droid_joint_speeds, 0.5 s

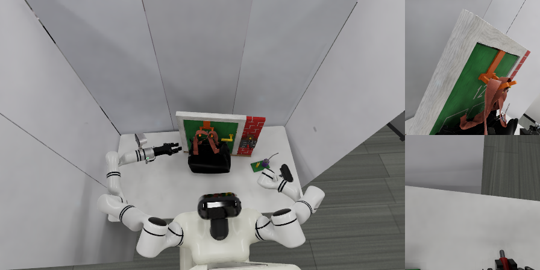R joints 22 87 -132 -96 -154 -94 -49, 266 -407 62, 10 -46 -88, -98 -18 -1, 11. L joints -31 -78 96 46 48 82 -117, 438 173 324, 32 -90 -30, -78 -43 45, 36. Camera -85 50 1371, 49 -1 -87, -6 -100 -2

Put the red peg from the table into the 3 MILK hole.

[0.09, -0.54, 0.23, -0.77, 0.32, 0.24, -0.62, 1.00, 0.00, 0.00, 0.00, 0.00, 0.00, 0.00, 0.00, 0.39]
